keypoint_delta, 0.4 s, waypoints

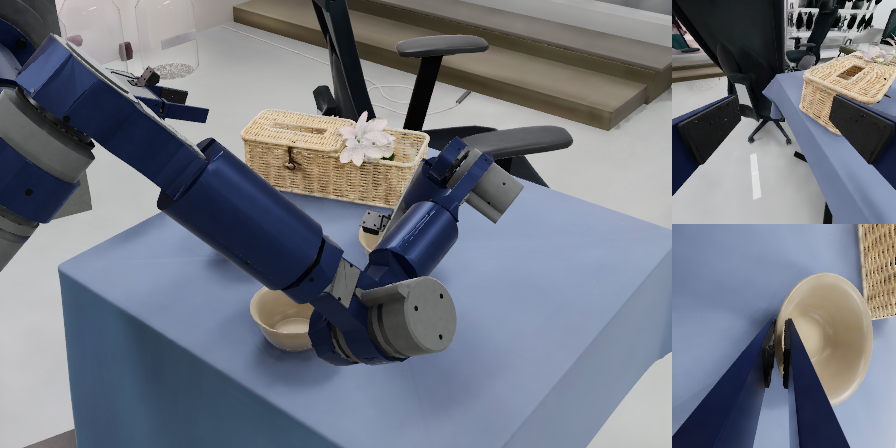R 68 678 983, -20 83 53, 42 -41 81, 6. L -263 594 1353, 80 37 48, 52 -1 -86, 86. Camera 715, 0 53 85, 100 0 0

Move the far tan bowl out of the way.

R496486498501499503495504493 L500500500
